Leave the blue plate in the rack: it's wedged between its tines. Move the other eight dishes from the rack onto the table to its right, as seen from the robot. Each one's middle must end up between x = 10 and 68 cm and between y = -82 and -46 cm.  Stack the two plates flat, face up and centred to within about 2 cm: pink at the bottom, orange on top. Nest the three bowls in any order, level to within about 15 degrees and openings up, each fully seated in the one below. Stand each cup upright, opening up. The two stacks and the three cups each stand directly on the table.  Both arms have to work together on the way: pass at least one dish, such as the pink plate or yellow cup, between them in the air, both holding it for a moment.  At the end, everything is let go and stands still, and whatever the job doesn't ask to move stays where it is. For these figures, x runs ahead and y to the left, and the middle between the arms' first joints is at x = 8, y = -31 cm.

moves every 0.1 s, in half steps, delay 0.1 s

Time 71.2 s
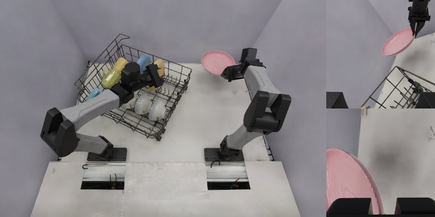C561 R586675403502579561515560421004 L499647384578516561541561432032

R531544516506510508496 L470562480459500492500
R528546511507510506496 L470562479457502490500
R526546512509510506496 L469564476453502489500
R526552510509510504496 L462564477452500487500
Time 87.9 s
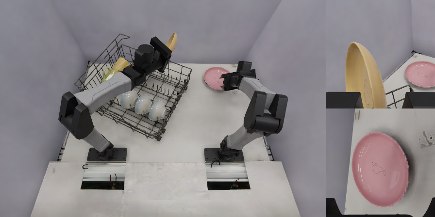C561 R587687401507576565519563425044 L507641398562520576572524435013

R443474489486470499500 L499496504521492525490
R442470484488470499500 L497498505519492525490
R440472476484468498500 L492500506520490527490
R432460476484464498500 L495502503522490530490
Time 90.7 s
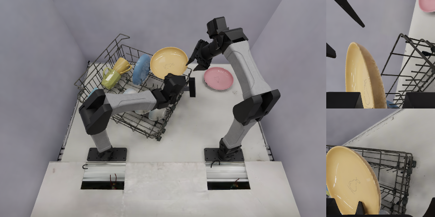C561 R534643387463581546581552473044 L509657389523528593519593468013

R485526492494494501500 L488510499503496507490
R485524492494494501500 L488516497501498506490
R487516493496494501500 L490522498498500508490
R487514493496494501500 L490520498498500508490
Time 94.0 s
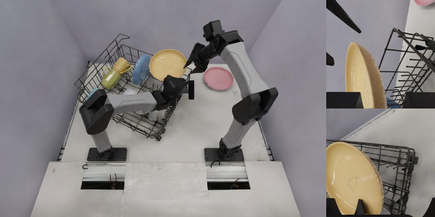C561 R531647386461582542581552474044 L508660388522529593514593467013

R484524523504500509500
R486518523504502507500
R487512522504502507500
R490508518503504505500
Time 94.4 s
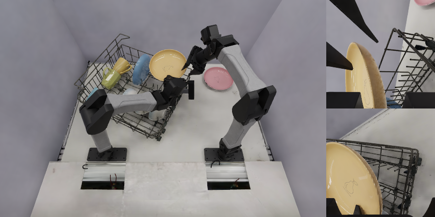C561 R529652388458581541580554475044 L508660388522529593514593467013

R489510514
R489512512
R489514512
R489516510
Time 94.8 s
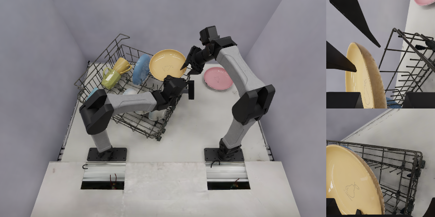C561 R528654390457580542580555475044 L508660388522529593514593467013

R493514511
R494510507
R497506505
R499504504
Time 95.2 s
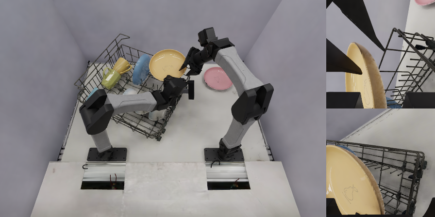C561 R527655391457580542579556475044 L508660388521529593514593467013

R499504504
hold
hold
hold
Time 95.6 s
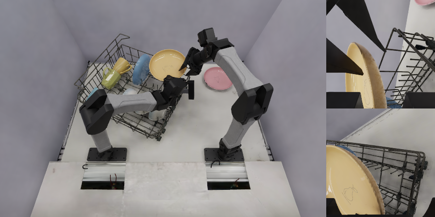C561 R526656391457580542579556476044 L508660388521529593514593467013

hold
R501500502498502500460
R501500502498502500460
R501500502498500500471
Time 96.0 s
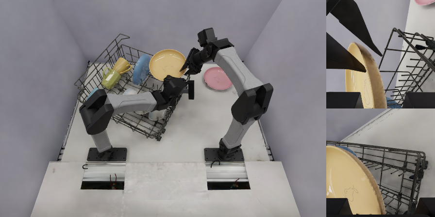C561 R526656391457580542579556474008 L508660388521529593514593467013

R502498500500500500492
R502496500
R502496500
R502496500
R502496500
R502496500
R502496500
R501494502 L502498500500500498524
R500494502 L502498500500500498524
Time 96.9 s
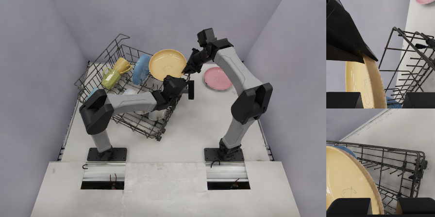C561 R526657391457580542579555474005 L508660388521529593514594467013

R498490501503500503496 L500500500500500500523
R495486503 L499504498
R495482505505500503496 L492502482
R495478505507500506496 L487498470
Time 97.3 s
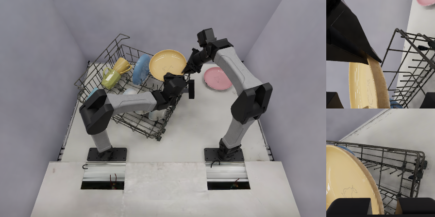C561 R526657391457580542579555474005 L508659388521528593515594468038

R494478507507500506496 L478490445497498503500
R494478507507500506496 L466492426497496505500
R501476513509502506496 L455502420494494509500
R509478521509506506496 L450504423493492511500
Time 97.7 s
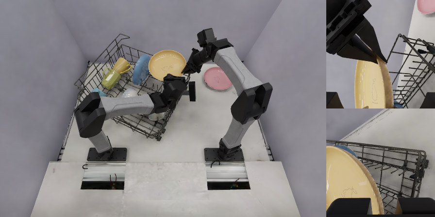C561 R526656391456580541579556474005 L508654380524526593519593469038

R532478538511514507496 L434512456494486509500
R555476554512522509496 L421522485492478508500
R555478552512522511496 L423532502491478512500
R562478550514524511496 L417532521491474510500
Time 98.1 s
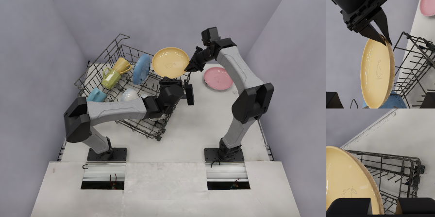C561 R531656395459579546576558470005 L503649373522525594525592470038

R562478543514524511496 L408528532492472508500
R568470545514526511496 L400524540493470504500
R553460535516520512496 L415522529493476504500
R556452534518522512496 L418520526491476502483
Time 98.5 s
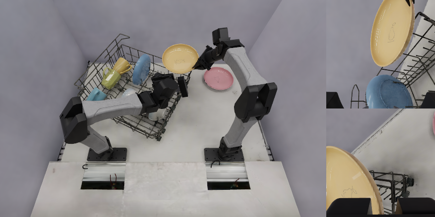C561 R543658402464578552570559459005 L493648379510525596532591473038

R561454531518522512496 L416520525491476502483
R571454529518524512496 L409518530490474500494
R560454524518520510496 L420516524492478500507
R562458523519522508496 L423514523492478498500
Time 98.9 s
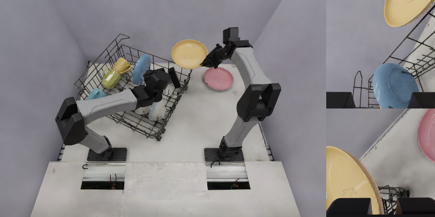C561 R554658407469576557562562452005 L481647384499526597540589477022

R563466519517522508496 L425512521493478496500
R572472519516526510496 L418512526491474494500
R559470518515522508496 L431512523491478496500
R562480517513522507496 L433514521491478494500
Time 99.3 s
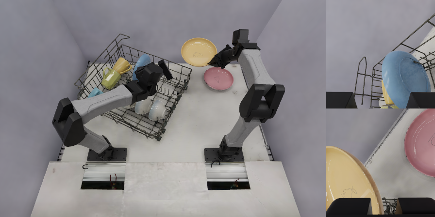C561 R567660410476575562552564443005 L468646390485527595548586483021

R560488514513522507496 L431520521491478494500
R567504512509524506496 L422528525491476494500
R555498509509520506496 L433530521491480496500
R553500509509520506496 L436538520490480498500
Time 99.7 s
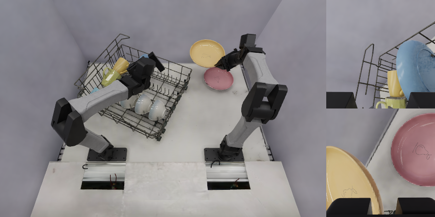C561 R576665411481575563544564437005 L459646393476527593554583490021

R551508510509520506496 L438548520488480497500
R556526505505522505496 L429558522486476499500
R548518505503518505496 L438560520485480501500
R549522503503518505496 L440570519483480502500
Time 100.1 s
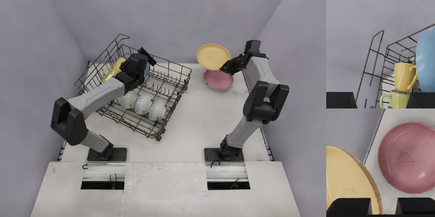C561 R584672410485577562535563431005 L448648397466528590559581497021

R548530505503518505496 L439576514483480502500
R552552498499520506496 L431586514482478500500
R542544498497518505496 L440580510483482502500
R537546500499516504496 L438584508483482502500
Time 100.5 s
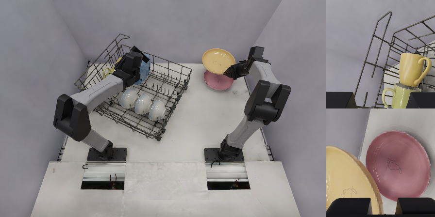C561 R591679408489579561526561425005 L439653400456531584561579503021

R534548502501514502496 L438590508481484502500
R537552500501514502496 L434596511481484502500
R532538503502512500496 L447584506481488502500
R523530507502508499496 L457576508483492502500
